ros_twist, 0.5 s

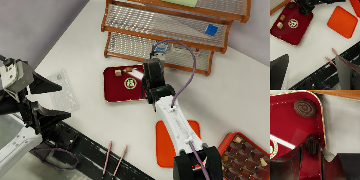R 399 60 23, 53 29 -79, 47 -88 -1, 24. L 135 213 319, 71 -56 -44, -50 -83 24, 86. Camera 150 -2 761, 23 14 -96, 51 -86 0

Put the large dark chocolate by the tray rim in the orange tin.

right_twist: {linear: {x: -0.007, y: -0.039, z: 0.103}, angular: {x: -0.03, y: 0.04, z: 0.00}}
right_gripper: {position: 0.019}
left_twist: {linear: {x: 0.000, y: 0.000, z: 0.000}, angular: {x: 0.00, y: 0.00, z: 0.00}}
left_gripper: {position: 0.086}
